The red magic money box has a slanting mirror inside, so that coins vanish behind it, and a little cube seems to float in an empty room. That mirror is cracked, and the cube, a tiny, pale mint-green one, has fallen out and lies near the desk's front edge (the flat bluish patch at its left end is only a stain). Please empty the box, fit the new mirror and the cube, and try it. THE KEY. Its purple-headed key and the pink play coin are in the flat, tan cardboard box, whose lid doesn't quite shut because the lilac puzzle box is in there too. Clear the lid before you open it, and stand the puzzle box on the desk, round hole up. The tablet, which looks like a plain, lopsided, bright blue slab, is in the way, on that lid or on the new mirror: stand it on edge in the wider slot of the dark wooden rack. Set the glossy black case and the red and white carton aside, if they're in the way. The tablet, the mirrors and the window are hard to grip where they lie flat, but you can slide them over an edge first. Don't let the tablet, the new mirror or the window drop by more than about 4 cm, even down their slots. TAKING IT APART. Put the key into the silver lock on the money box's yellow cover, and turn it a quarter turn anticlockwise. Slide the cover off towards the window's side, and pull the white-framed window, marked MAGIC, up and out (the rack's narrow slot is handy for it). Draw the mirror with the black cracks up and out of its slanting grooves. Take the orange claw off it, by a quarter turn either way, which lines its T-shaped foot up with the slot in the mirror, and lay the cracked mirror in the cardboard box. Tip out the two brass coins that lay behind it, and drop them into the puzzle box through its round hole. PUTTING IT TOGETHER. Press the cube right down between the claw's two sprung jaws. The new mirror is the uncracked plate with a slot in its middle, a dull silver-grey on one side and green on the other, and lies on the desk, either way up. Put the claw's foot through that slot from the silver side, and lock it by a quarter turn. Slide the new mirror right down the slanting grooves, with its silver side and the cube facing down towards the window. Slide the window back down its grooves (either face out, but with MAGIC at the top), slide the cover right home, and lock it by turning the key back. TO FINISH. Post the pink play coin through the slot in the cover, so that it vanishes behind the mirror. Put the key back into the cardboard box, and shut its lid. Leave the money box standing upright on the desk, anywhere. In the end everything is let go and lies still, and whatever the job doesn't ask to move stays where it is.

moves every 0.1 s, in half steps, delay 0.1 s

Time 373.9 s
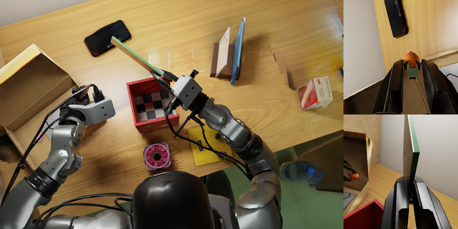C579 R488679309418496557557487581004e556702257 L446703305502564577512576437017e425669229

L531456534549528521490e499500494
L549446531559538523490e499500494
L566444518562546519490e499500494
L579446502558550514490e499500492
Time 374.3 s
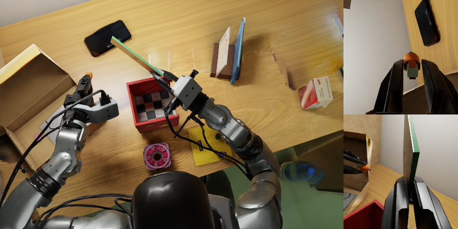C579 R488679309418496557557487581004e556702257 L451695310510540591495592460017e425669229

L582456486549550511490e499500494
L571468478539542507490e499500496
L553482479524530502490e501500496
L529494487510516500490e500502500
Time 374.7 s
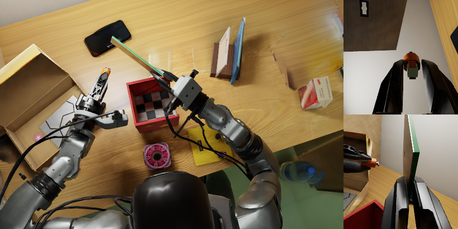C579 R488679309418495557557486581004e556702257 L463687309533514593482598492017e425669227

L511500494502506498490
L505502497
hold
hold
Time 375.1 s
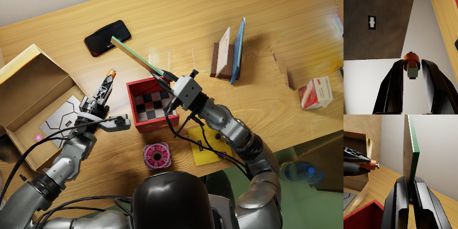C579 R488679309418495557557486581004e556702257 L465687308537512592482598495017e425669227

hold
hold
L514486499514510502490
L525474496526518505490
L534470494533524508490
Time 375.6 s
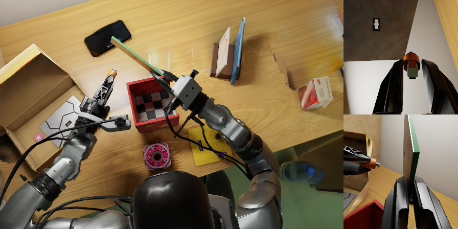C579 R488679309418495557557486581004e556702257 L467685308540507591481598501017e425669227

L534472492535526508490
L534472492535526508490
L534472492535526508490
L527482499521516506490
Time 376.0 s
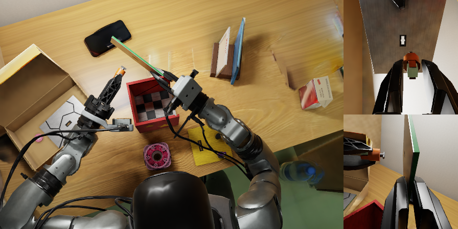C579 R488679309418495557557486581004e556702257 L473679306555488582479594528017e426672229

L517490507510508502490
L510496510
L508500512
L508500512
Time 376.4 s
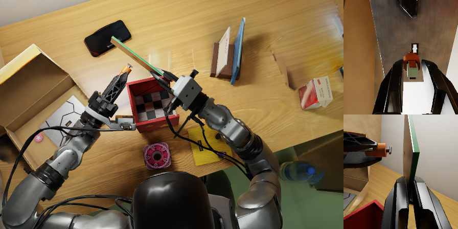C579 R488679309418495557557486581004e556702257 L476677307558484580480592533017e426673231

L508500512
L506500509
L505500507
L503500505
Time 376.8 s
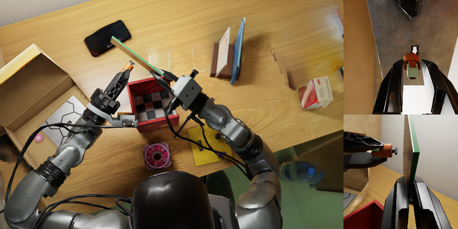C579 R488679309418495557557486581004e556702257 L477677309558484580480592533017e427674233

hold
hold
hold
L504504503
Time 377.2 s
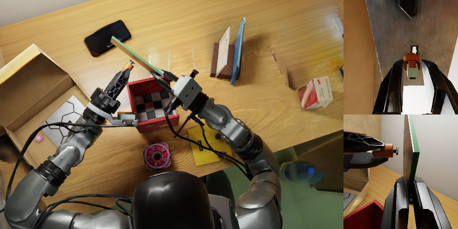C579 R488679309418495557557486581004e556702257 L477677309558484580479592533017e427674233

L501508504
L501508506498500498490
L503504507
L505500507
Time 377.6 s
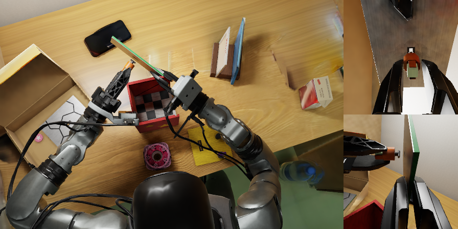C579 R488679309418495557557486581004e556702257 L477678310558485580480592532017e427675234

L503498505
hold
hold
hold
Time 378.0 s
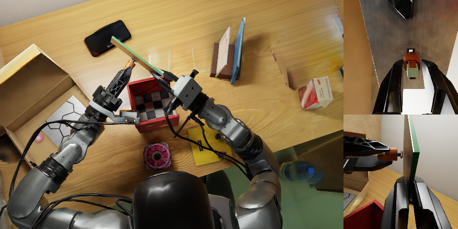C579 R488679309418495557557486581004e556702257 L478678311558484580480592533017e427676235

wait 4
L502500500
L502500502
hold
L502500502
hold
L502500502
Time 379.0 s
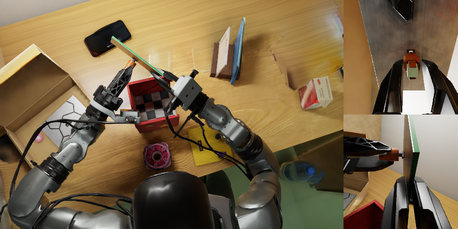C579 R488679309418495557557486581004e556702257 L478678311558484580480593532017e427676235

L499498504
L501498504
hold
hold
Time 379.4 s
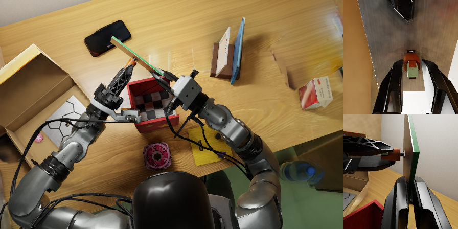C579 R489679309418495558558486581004e556702257 L478678311558484580480593532017e428676236

L502500502
L503498505
L505498507
L505498507
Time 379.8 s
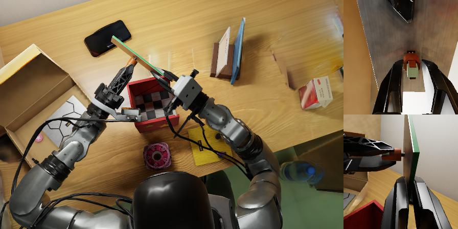C579 R489679309418495558558486580004e556702257 L479678312558484580481593532017e428676236

L505500505
L503500505
L503498505
L505498507
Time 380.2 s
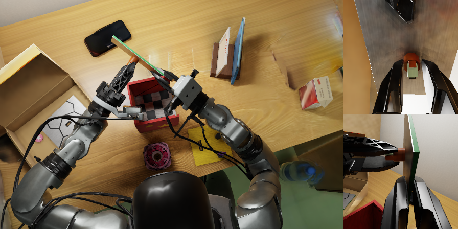C579 R489679310419495558558486580004e556702257 L480678313558484580481593532017e428677237

L503498505
hold
R496502497
R496500497
